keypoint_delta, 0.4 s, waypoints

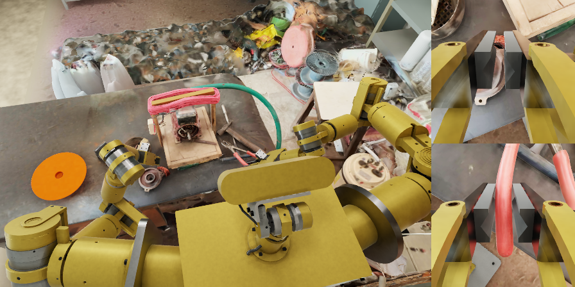R 133 1012 535, -41 85 34, 67 2 74, 16. L -239 939 517, 7 91 42, 99 0 -15, 7. Camera 1075, 0 84 54, 100 0 0

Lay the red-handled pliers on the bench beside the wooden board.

R492451490494495496467493478 L500500500504500500495500501
